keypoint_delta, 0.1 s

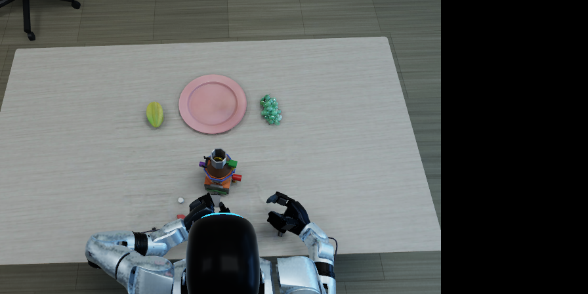R 126 928 203, -64 -72 25, -12 42 90, 34, tips -52 61 120, -51 102 127, -62 41 42. L -38 965 217, 15 67 73, 99 -16 -6, 43, tips 8 61 134, 9 110 131, 45 43 58. Camera 1082, -1 92 38, 100 1 0

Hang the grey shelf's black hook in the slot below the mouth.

R501500500501498493500504507t500500500i500499500 L498541500462469530547450530i500500500m500500500
